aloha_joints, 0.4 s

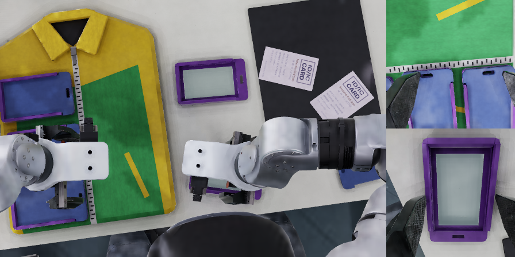R joints -60 -43 74 -24 80 68 -22, 166 -46 24, 5 24 -97, 96 -27 -2, 66. L joints -81 87 -105 -23 -32 17 -39, 194 165 72, -3 -31 -95, -100 8 0, 79. Camera 93 17 987, 15 -2 -99, -14 -99 0
[-1.422, 1.515, -1.828, -0.407, -0.562, 0.291, -0.685, 0.96, -1.050, -0.758, 1.294, -0.422, 1.401, 1.188, -0.379, 0.81]

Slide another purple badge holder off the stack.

[-1.412, 1.538, -1.835, -0.464, -0.567, 0.290, -0.660, 0.98, -1.035, -0.742, 1.303, -0.408, 1.322, 1.163, -0.344, 0.63]
